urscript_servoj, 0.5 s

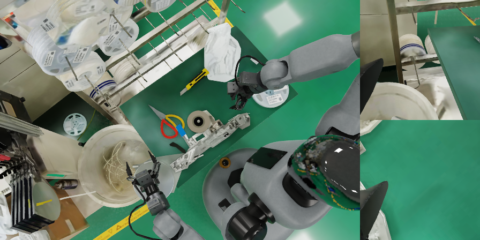R joints -87 -60 44 133 124 -19 1, 357 -130 49, 25 26 -93, 74 -68 1, 98. L joints 98 -62 -70 -134 -39 33 22, 416 341 97, 93 -24 -28, -24 -97 4, 98. Camera 225 274 1176, 17 -15 -97, -66 -75 0
servoj([-1.5140, -1.0528, 0.7700, 2.3227, 2.1703, -0.3235, 0.0261]) # right
rq_move(0) # right
servoj([1.7077, -1.0853, -1.2163, -2.3406, -0.6886, 0.5811, 0.3870]) # left
rq_move(0) # left

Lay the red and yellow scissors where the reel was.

servoj([-1.6481, -1.2290, 0.9992, 2.2515, 2.5537, -0.2407, 0.2469]) # right
